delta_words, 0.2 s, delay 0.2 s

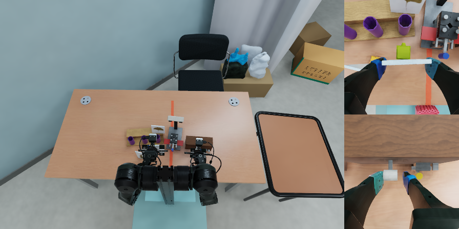R 149 1246 445, 5 82 57, 100 0 -8, 27. L -120 1152 433, 2 82 57, 100 -1 -2, 60. Camera 1311, -1 87 50, 100 1 0

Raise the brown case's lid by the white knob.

R left 4 up 8 away 4 tipleft 1 close 27 L left 34 up 26 away 45 ccw 2 tipleft 1 close 40
